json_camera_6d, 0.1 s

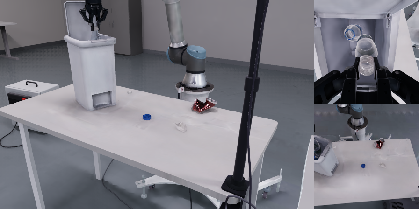R -297 -367 1318, -3 91 41, 83 -21 52, 25. Camera 536, 0 -93 -38
{"arm": {"position": [-0.297, -0.367, 1.318], "rotation": [-0.557, -0.357, 0.750, 0.830, -0.211, 0.516], "gripper": 0.025}}

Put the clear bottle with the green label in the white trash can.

{"arm": {"position": [-0.294, -0.350, 1.328], "rotation": [-0.558, -0.359, 0.748, 0.829, -0.215, 0.516], "gripper": 0.000}}
